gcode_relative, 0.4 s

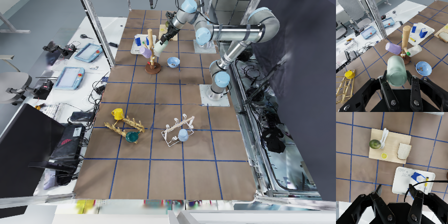R 633 -583 305, -1 1 -100, -17 99 1, 83. L 474 194 405, 48 -20 -85, -61 -78 -16, 60. Camera 447 1137 1015, -2 -49 -87, -100 -1 3

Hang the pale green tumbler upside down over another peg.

T1 G91 G1 X0.0 Y0.0 Z0.0 A0.0 B0.0 C0.0 S83.7
T2 G91 G1 X-5.1 Y-8.0 Z-0.5 A-0.2 B-0.4 C-0.7 S20.2
